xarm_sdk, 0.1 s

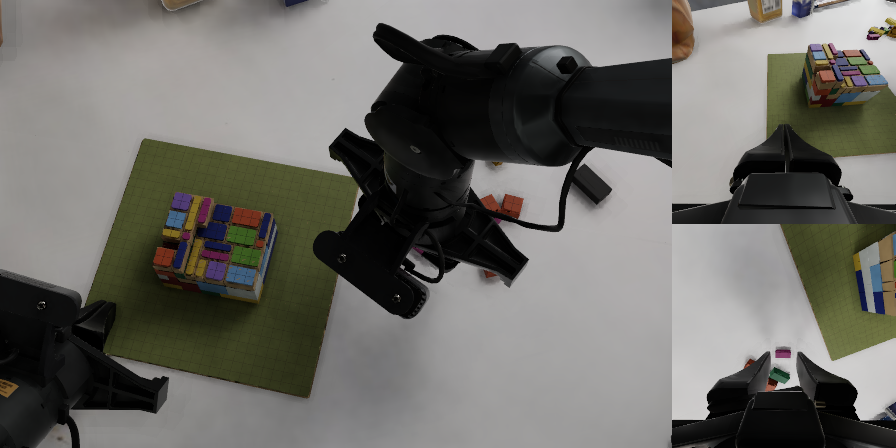R 256 -125 34, 5 -6 -100, 82 57 1, 34. L 270 133 13, 62 -40 -68, -54 -84 0, 0. Camera 8 -3 688, 39 -9 -92, -27 -96 -2
right.set_servo_cartesian([256.2, -125.5, 34.2, 179.5, 4.3, 124.5])
right.set_gripper_position(287)
left.set_servo_cartesian([270.2, 132.7, 13.3, 179.9, -47.4, -32.5])
left.set_gripper_position(0)

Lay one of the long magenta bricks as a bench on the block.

right.set_servo_cartesian([257.3, -128.4, 23.1, 180.1, 4.4, 123.5])
right.set_gripper_position(298)
left.set_servo_cartesian([267.4, 134.7, 8.6, 179.8, -45.5, -32.2])
